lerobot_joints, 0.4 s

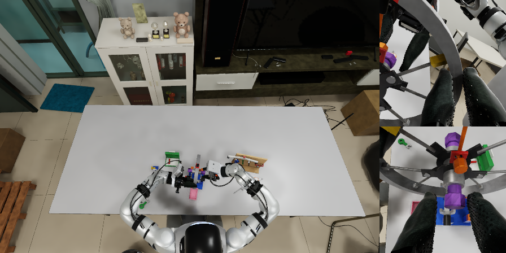R joints -81 -72 72 -7 75 34 45, 293 -37 236, 13 78 -61, 99 -17 0, 28. L joints -72 68 -79 -5 -101 15 -61, 234 12 272, -19 -98 -1, -86 16 49, 10. Camera 28 42 1169, 49 -1 -87, -1 -100 0
{"right_j1.pos": -80.9, "right_j2.pos": -71.7, "right_j3.pos": 71.5, "right_j4.pos": -7.2, "right_j5.pos": 74.9, "right_j6.pos": 34.1, "right_j7.pos": 44.6, "right_grip.pos": 36, "left_j1.pos": -71.7, "left_j2.pos": 67.9, "left_j3.pos": -79.2, "left_j4.pos": -4.8, "left_j5.pos": -101.0, "left_j6.pos": 15.3, "left_j7.pos": -60.5, "left_grip.pos": 13}

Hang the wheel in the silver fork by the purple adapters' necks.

{"right_j1.pos": -82.7, "right_j2.pos": -77.9, "right_j3.pos": 71.1, "right_j4.pos": -6.2, "right_j5.pos": 73.7, "right_j6.pos": 34.4, "right_j7.pos": 51.9, "right_grip.pos": 37, "left_j1.pos": -71.3, "left_j2.pos": 67.9, "left_j3.pos": -79.4, "left_j4.pos": -4.5, "left_j5.pos": -100.6, "left_j6.pos": 14.9, "left_j7.pos": -60.6, "left_grip.pos": 0}
